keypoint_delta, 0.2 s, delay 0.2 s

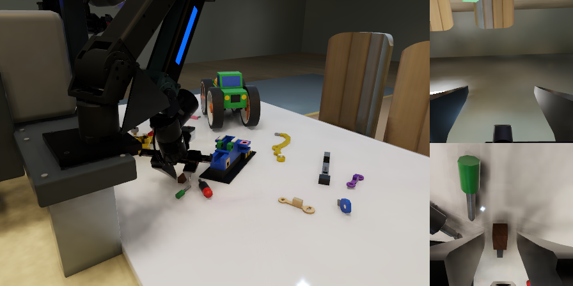R -83 367 686, 11 91 39, -96 1 26, 34. L -290 25 1027, 79 3 62, -62 -3 79, 85. Camera 383, 0 37 93, 100 0 0

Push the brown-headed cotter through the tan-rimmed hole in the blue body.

R501500500470502508530501492 L500500500
